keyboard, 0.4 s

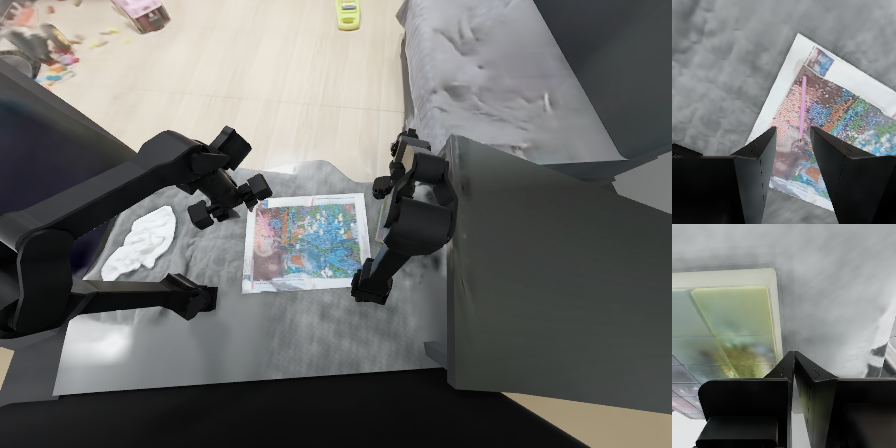R 222 622 271, 32 94 -12, 28 3 96, 0. L -250 530 205, -1 100 -3, 86 2 51, 30. Camera 645, 0 95 31, 100 0 0

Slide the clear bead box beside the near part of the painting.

R> a8 f2 s38 q5 j1 L> x1
